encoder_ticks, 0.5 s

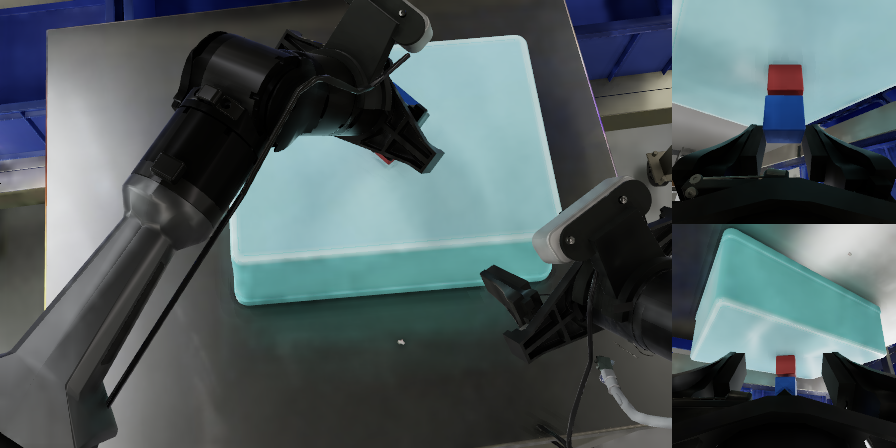R joints 30 58 -46 -2 38 2, 261 -154 173, 61 33 -72, -49 87 -1, 64. L joints -38 117 -115 -11 56 18, 413 -69 176, 37 -51 -78, 80 60 -1, 33. Camera 66 29 763, 38 -5 -92, -14 -99 0
2392,2706,1526,2024,2480,2068,64,1614,3375,737,1922,2683,2253,33

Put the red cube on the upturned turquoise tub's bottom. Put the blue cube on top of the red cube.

2397,2716,1519,2023,2470,2074,65,1613,3360,744,1927,2678,2258,20
